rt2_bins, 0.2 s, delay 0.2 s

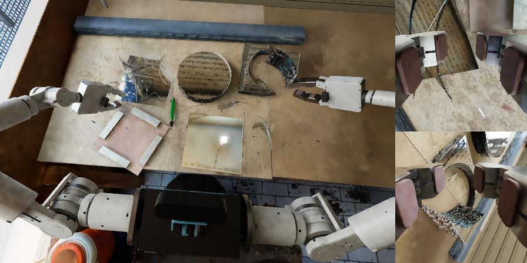R 623 -458 198, 44 63 -64, 40 50 77, 51. L 567 466 43, 44 -27 -85, -73 45 -52, 51. Camera 68 -9 1088, 31 2 -95, 8 -100 1

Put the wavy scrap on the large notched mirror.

0 128 128 128 128 128 128 128 124 132 162 128 127 128 127
